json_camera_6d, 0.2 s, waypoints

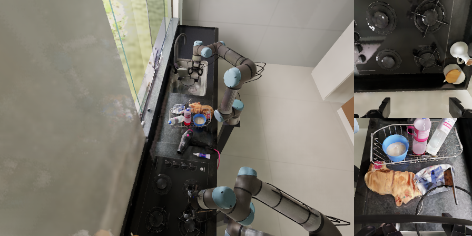R 163 -367 1620, -6 82 57, -99 -12 8, 68. L 33 420 875, -48 42 77, -17 81 -56, 88. Camera 1640, 0 -57 -82
{"right": {"position": [0.163, -0.367, 1.620], "rotation": [-0.135, 0.563, -0.815, -0.989, -0.122, 0.080], "gripper": 0.068}, "left": {"position": [0.033, 0.420, 0.875], "rotation": [0.859, 0.399, 0.321, -0.171, 0.813, -0.556], "gripper": 0.088}}

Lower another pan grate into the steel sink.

{"right": {"position": [0.184, -0.424, 1.726], "rotation": [-0.137, 0.562, -0.816, -0.989, -0.122, 0.082], "gripper": 0.028}, "left": {"position": [0.033, 0.420, 0.875], "rotation": [0.859, 0.399, 0.321, -0.171, 0.813, -0.556], "gripper": 0.088}}
